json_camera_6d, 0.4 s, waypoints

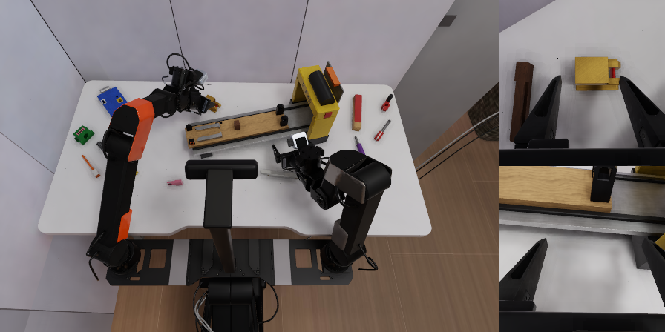R 129 -75 977, -26 -64 72, 96 -28 10, 97. L -156 -236 1080, 37 -18 91, 85 47 -25, 60. Camera 896, 2 -46 -89
{"right": {"position": [0.129, -0.075, 0.977], "rotation": [-0.137, -0.719, -0.681, 0.955, -0.278, 0.102], "gripper": 0.097}, "left": {"position": [-0.156, -0.236, 1.080], "rotation": [0.380, -0.864, -0.329, 0.846, 0.468, -0.253], "gripper": 0.060}}

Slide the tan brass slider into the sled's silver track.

{"right": {"position": [0.129, -0.075, 0.978], "rotation": [-0.135, -0.719, -0.682, 0.956, -0.276, 0.102], "gripper": 0.097}, "left": {"position": [-0.149, -0.236, 1.092], "rotation": [0.380, -0.867, -0.321, 0.847, 0.466, -0.255], "gripper": 0.052}}
